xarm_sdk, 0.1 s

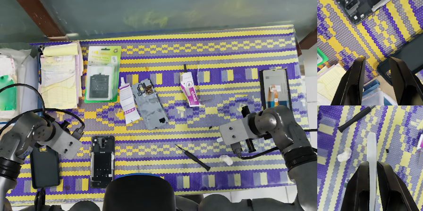R 191 -221 135, -11 39 -91, 96 26 0, 9. L 203 233 120, -8 -11 -99, -81 59 0, 28. Camera 109 -22 937, 21 -1 -98, -4 -100 0
right.set_servo_cartesian([191.5, -220.6, 135.3, -180.0, -23.9, 105.2])
right.set_gripper_position(95)
left.set_servo_cartesian([202.7, 233.1, 119.8, 180.0, -7.9, -126.0])
left.set_gripper_position(294)

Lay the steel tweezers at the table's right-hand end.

right.set_servo_cartesian([186.6, -239.2, 129.1, -179.0, -24.1, 97.9])
right.set_gripper_position(27)
left.set_servo_cartesian([202.9, 233.1, 119.8, 180.0, -7.9, -126.0])
left.set_gripper_position(307)
